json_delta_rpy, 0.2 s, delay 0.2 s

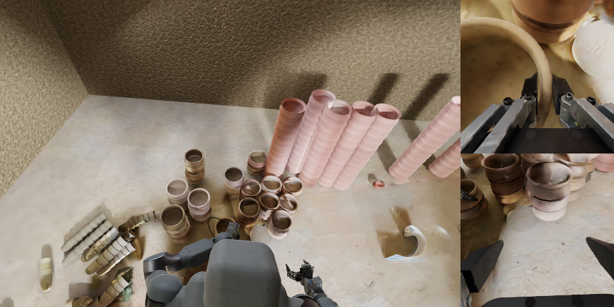R 306 -327 235, 79 23 -57, 28 -96 -1, 101. L 495 -1 101, 53 -22 -82, -34 -94 3, 15. Camera -92 33 1547, 65 3 -75, 9 -100 3

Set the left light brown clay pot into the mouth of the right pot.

{"left": {"position": {"x": 2.9, "y": -2.2, "z": 3.7}, "rotation": {"roll": -0.3, "pitch": -0.4, "yaw": 0.0}, "grip": 0.00}}
